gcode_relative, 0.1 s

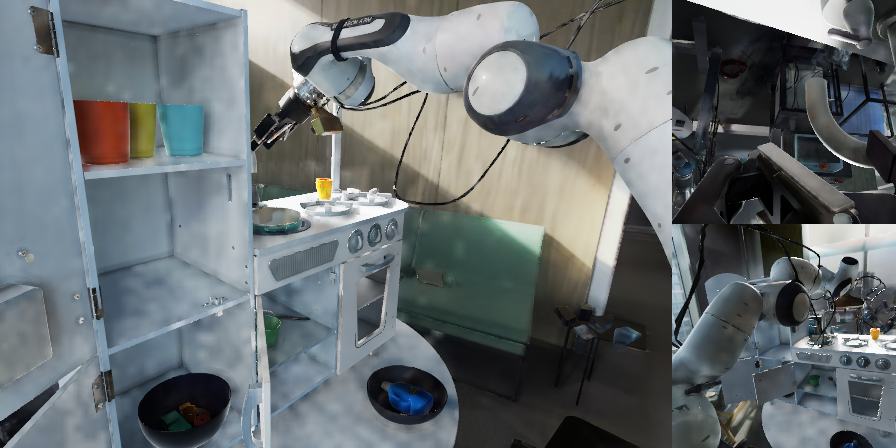R 894 -26 600, 62 34 -71, -48 88 1, 65. Camera 56 490 677, 71 -66 -26, -67 -74 4

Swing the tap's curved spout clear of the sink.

G91 G1 X-0.3 Y-0.4 Z0.1 A0.0 B0.0 C0.0 S65.6
